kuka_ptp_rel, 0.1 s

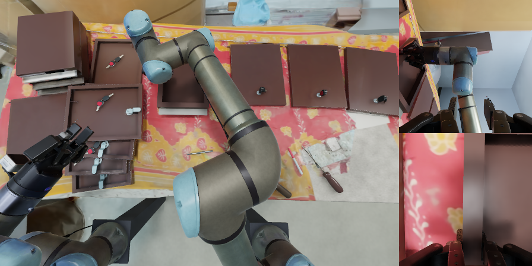R joints 115 -32 45 -103 -90 -155, 704 149 40, 0 0 -100, 0 -100 0, 23. L joints 77 -121 135 -11 113 -89, 400 269 332, 81 -58 -3, 2 -2 100, 40. Camera 325 -34 730, 19 0 -98, 2 -100 0

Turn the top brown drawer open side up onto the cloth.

R: PTP_REL {A1 -0.01, A2 0.01, A3 0.29, A4 -0.26, A5 0.00, A6 0.00}
R: GRIP(0.0)
L: GRIP(40.2)
